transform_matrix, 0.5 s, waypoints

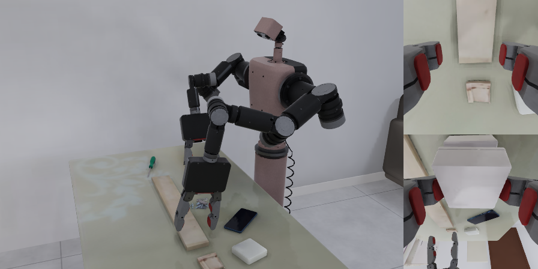R 389 94 86, 2 47 -88, -100 8 1, 78. L 556 460 72, 17 -11 -98, -98 6 -17, 106. Camera 952 1615 857, -32 -88 -34, -94 34 0
right matrix: -0.073 -0.997 0.023 0.389 -0.878 0.075 0.472 0.094 -0.473 0.014 -0.881 0.086; gripper: 0.078
left matrix: -0.079 -0.983 0.165 0.556 -0.992 0.061 -0.110 0.460 0.098 -0.173 -0.980 0.072; gripper: 0.106

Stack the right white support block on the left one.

right matrix: -0.070 -0.997 0.019 0.389 -0.878 0.070 0.474 0.094 -0.474 0.017 -0.881 0.064; gripper: 0.054
left matrix: -0.079 -0.983 0.165 0.557 -0.992 0.061 -0.110 0.460 0.098 -0.173 -0.980 0.072
